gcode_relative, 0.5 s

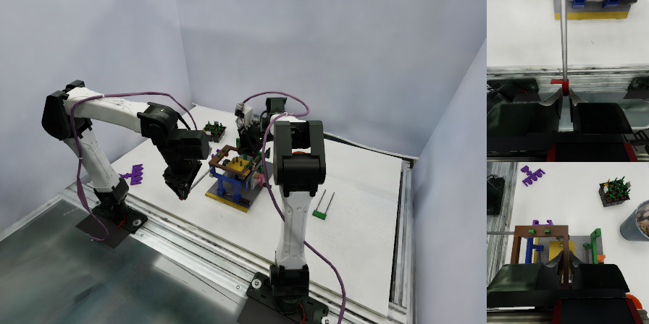R 347 15 154, 1 87 -50, 100 -1 -1, 11. L 91 73 139, 26 0 -97, -2 -100 0, 13. Camera -290 -340 692, 68 37 -63, 47 -88 -1

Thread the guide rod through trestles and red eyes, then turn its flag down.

T1 G91 G1 X0.0 Y0.0 Z0.0 A0.0 B0.0 C0.0 S0.0
T2 G91 G1 X8.3 Y0.2 Z-0.3 A0.0 B0.0 C0.0 S0.0
